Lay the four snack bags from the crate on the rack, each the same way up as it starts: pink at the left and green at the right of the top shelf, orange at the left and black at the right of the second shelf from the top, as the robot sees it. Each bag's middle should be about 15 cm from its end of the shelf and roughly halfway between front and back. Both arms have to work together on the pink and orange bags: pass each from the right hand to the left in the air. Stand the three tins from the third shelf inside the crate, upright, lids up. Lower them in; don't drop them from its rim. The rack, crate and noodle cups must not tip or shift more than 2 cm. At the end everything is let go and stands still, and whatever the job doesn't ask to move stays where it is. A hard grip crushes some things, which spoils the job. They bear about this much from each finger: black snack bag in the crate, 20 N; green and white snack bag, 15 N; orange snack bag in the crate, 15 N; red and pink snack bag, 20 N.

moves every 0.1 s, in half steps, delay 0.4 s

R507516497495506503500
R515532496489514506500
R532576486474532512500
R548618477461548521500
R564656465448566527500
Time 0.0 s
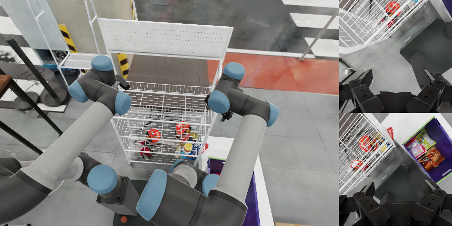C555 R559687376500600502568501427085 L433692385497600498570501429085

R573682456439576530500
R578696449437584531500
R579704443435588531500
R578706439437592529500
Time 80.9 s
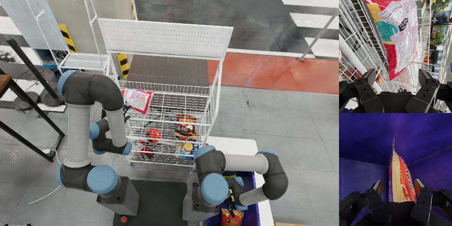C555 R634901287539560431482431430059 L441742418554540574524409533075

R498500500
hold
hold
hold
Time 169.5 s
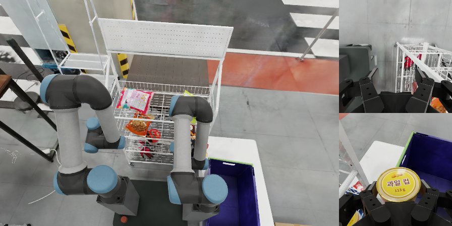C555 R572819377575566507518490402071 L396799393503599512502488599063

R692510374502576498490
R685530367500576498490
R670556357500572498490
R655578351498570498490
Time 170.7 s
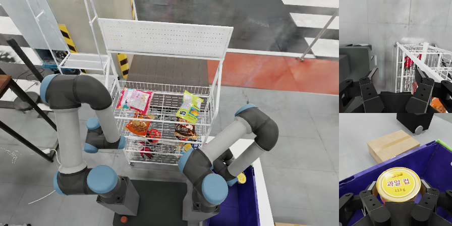C555 R635828333553565445433491426071 L396799393503599512502488599063

R488664333495554505490
R479668335495552507490
R475670341493550507490
R472674344491548505490
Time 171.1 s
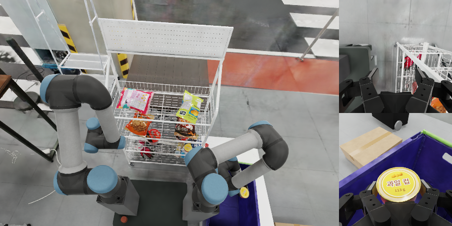C555 R640846312537565434418489444071 L396799393503599512502488599063

R470678348490546501490
R469680354486542498490
R466684362483540489490
R463688367478538483490
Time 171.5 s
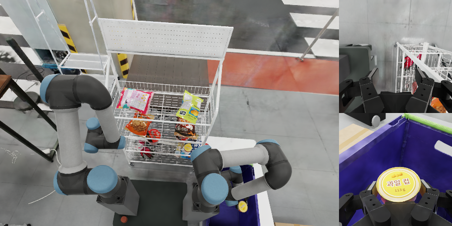C555 R639866293520564426408487463071 L396799393503599512502488599063

R460688383477536476490
R456688399476532472490
R462674428481524477490
R468658453486516484490
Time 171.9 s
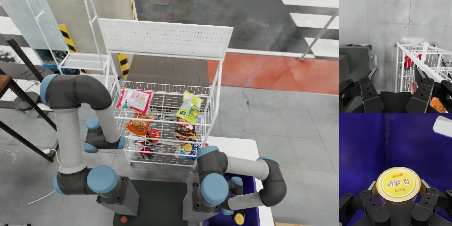C555 R637887275507560421403487481071 L396799393503599512502488599063

R478632473493510491490
R484610486497506495490
R489584494
R490566497
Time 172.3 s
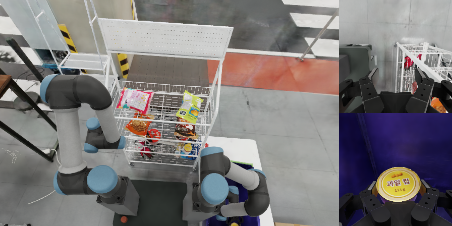C555 R633910262502552415400497495071 L396799393503599512502488599063

R492544499
R492526499
R494514499
R494508499
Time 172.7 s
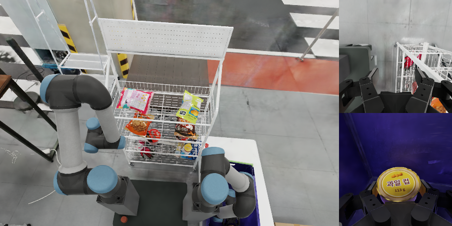C555 R632924260502550414400500498071 L396799393503599512502488599063

R494504501
R494504501
R494502501
R496502499
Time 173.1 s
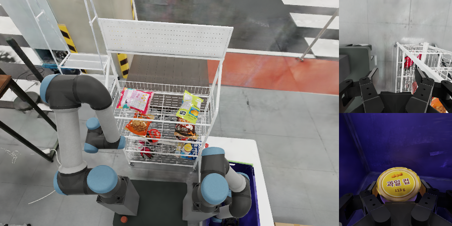C555 R632927260501550414400500499071 L396799393503599512502488599063

hold
hold
hold
hold
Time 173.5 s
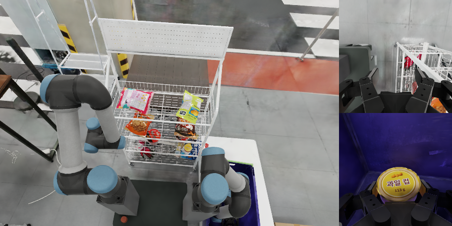C555 R631928260501550414400500499071 L396799393503599512502488599063

R502498500500500500514
R502498500500500500513
R502498500500500500513
R502498500500500500513
R502498500500500500513
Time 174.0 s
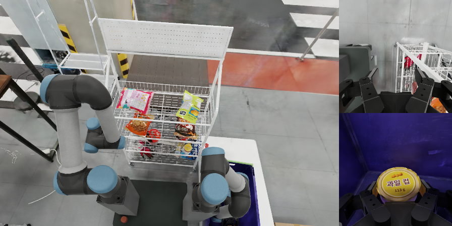C555 R631928260501550414400500499071 L396799393503599512502488599063

hold
hold
hold
hold
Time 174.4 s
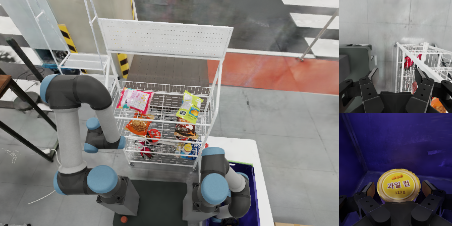C555 R630928260501550414400500499085 L396799393503599512502488599063

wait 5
R499488504
R501476508
R501442518
R500410526
R501390535501498506500
R500382538502494512500
R500388544507486533500
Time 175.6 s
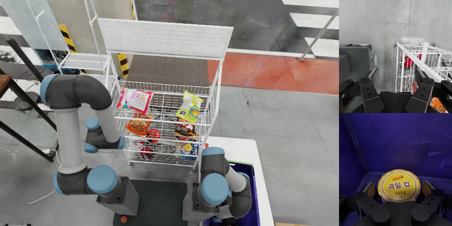C555 R631927260501550414400499499085 L396799393503599512502488599063

R497398548511478552500
R490392567516470571500
R484384583520466584500
R471366605522464582500
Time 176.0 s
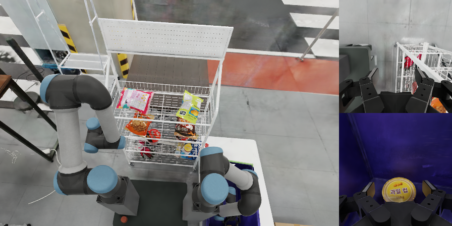C555 R631916264500551414400497498085 L396799393503599512502488599063

R460352622521464578500
R447344632519464565500
R437338638516464555500
R429338641514462544500
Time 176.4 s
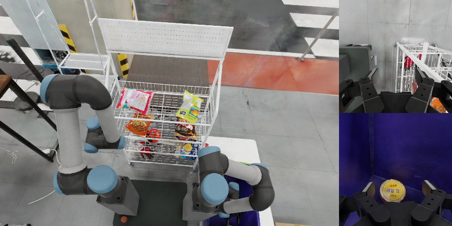C555 R630903271496555417405472486085 L396799393503599512502488599063

R423338642513462536500
R417340642512460530500
R413342641511458524500
R407346640511454520500
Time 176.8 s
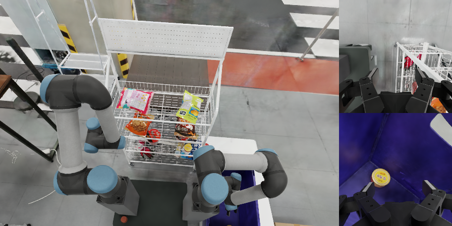C555 R625885287492560420420448469085 L396799393503599512502488599063

R403350640512452518500
R395356638512446516500
R389362639514440514500
R377374640514430512500
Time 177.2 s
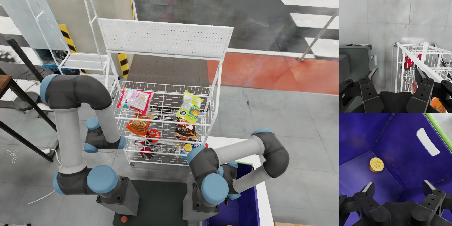C555 R616866304497563422434440454085 L396799393503599512502488599063

R368384641514420512500
R359406637512406512500
R351424636512394512500
R348452628509384509500
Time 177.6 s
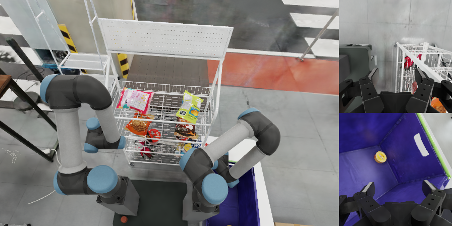C555 R606850319507566426448439441085 L396799393503599512502488599063

R347474619507376507500
R350500612504374501500
R354518604503372496500
R355540596503372490500
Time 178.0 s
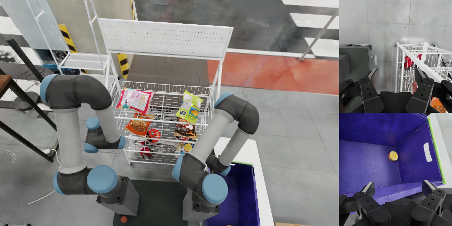C555 R589836338531572438479441422085 L396799393503599512502488599063

R355556592506372485500
R351574592513374480500
R350586589520374477500
R345602593536382477500
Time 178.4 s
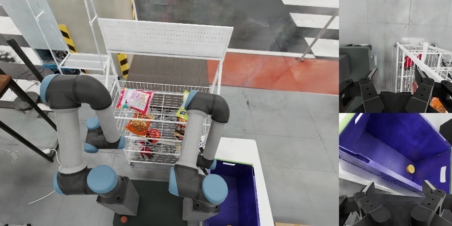C555 R571835352557573463522443421085 L396799393503599512502488599063

R343614592548388479500
R363622597562408493500
R383626598572424506500
R430620607575444525500
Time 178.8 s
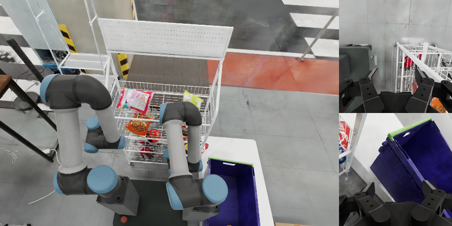C555 R554843364572569502556443439085 L396799393503599512502488599063

R471612617575460541500
R515596617564468548500
R550580618553474552500
R562564600538476546500
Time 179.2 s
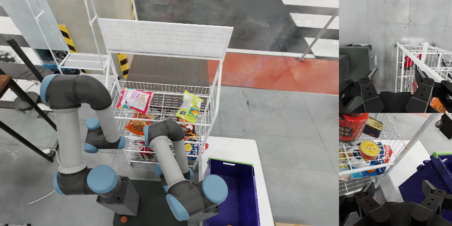C555 R536857377565560546576453454085 L396799393503599512502488599063

R567552582527478538500
R556540557516482529500
R545532539509486520500
R531522521506492513500
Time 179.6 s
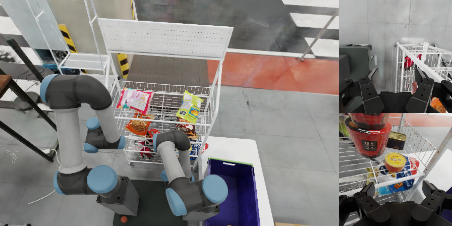C555 R536870392545556570589482457085 L396799393503599512502488599063

R519514511503496507500
R512508504
R506504501
R502504498
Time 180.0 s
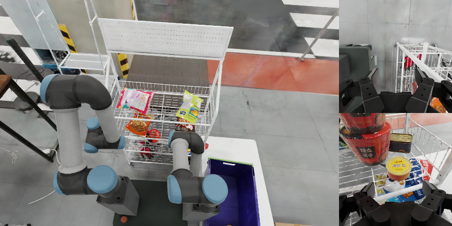C555 R543876400532555577593497464085 L396799393503599512502488599063

hold
hold
hold
hold
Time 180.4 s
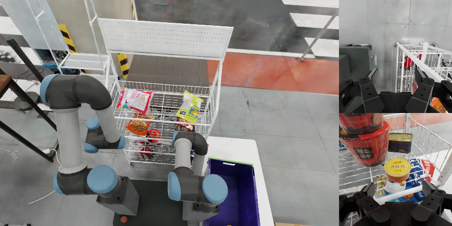C555 R544877401530555578594500465085 L396799393503599512502488599063

hold
hold
hold
R504508513
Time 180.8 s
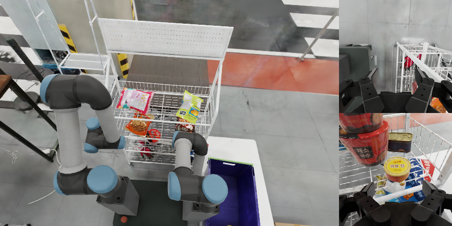C555 R544877401530555578594500465085 L396799393503599512502488599063

R510516526500498500500
R519532547500494500500
R527544567500492500500
R530548575500494500500
R531546581
R529540577
R528532573
R523526562
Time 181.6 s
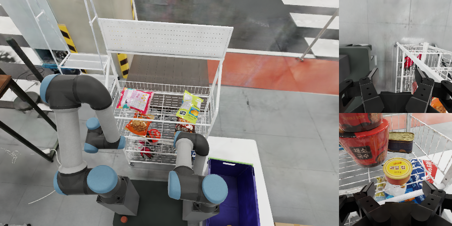C555 R546880406528554579594500466085 L396799393503599512502488599063

R519520553
R513512534498498500475
R507504519498498500475
R503500508500498500475
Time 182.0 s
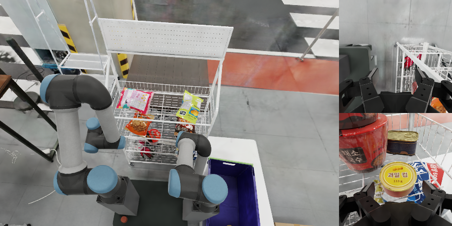C555 R550885415527554579595500468085 L396799393503599512502488599063

R501496506
R501496504500500500483
R501496504500500500490
R501496504500500500490
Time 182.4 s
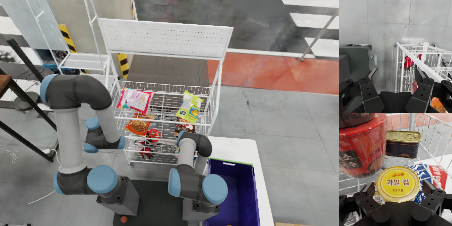C555 R551887420527555579595500468081 L396799393503599512502488599063

R501496504500500500490
R501498504
R501498504
hold
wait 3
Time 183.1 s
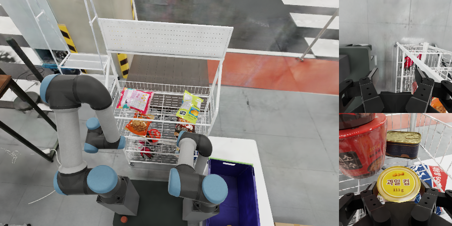C555 R552887420527554579595500468070 L396799393503599512502488599063

hold
R496488487
R491476477
R479464448
R467456422
R439448392496502497490
R416442371493504495490
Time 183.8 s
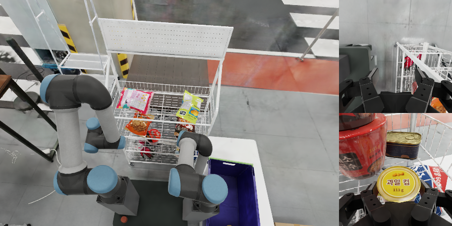C555 R552886420527555579595500468070 L396799393503599512502488599063

R387432360489508490490
R365424357488512486490
R362408367488516482490
R366392378489522480490
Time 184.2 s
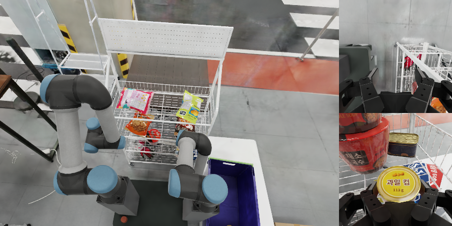C555 R548882412527555579595499468070 L396799393503599512502488599063

R403374401490530484490
R439358422489538490490
R498340445490552499490
R548326462491564507490
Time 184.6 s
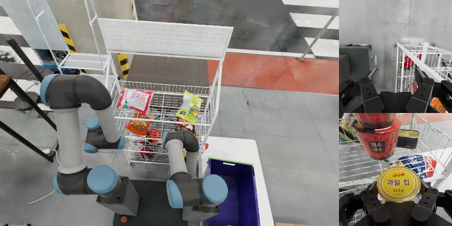C555 R533873396533558574593493464070 L396799393503599512502488599063

R595322473492572511490
R626324478496576514490
R651330477498576514490
R665338475500576512490
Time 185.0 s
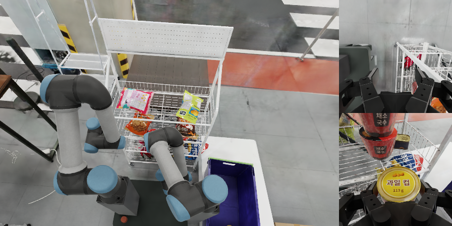C555 R524858386546561565586487451070 L396799393503599512502488599063

R676346473501572508490
R682354470501570506490
R689364465501566504490
R694372459504564503490
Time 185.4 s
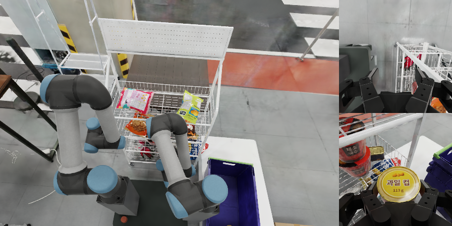C555 R538837384560565547568490427070 L396799393503599512502488599063

R698384456504560501490
R703394453504558501490
R711410454504552501490
R715424454506546501490
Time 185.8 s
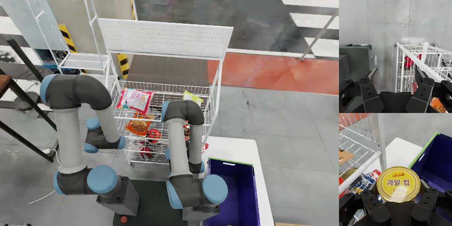C555 R559819381569567528544491411070 L396799393503599512502488599063

R722446459508536501490
R726464462510528501490
R727490464510512501490
R727510464510500501490
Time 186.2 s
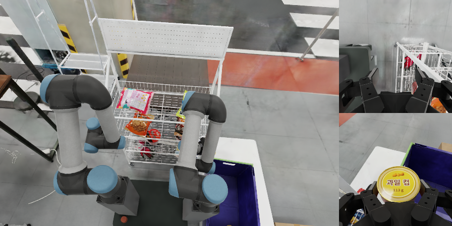C555 R584806376574567511522493403070 L396799393503599512502488599063

R722542461508482501490
R714566456506466499490
R692598447502450498490
R672622442500436498490
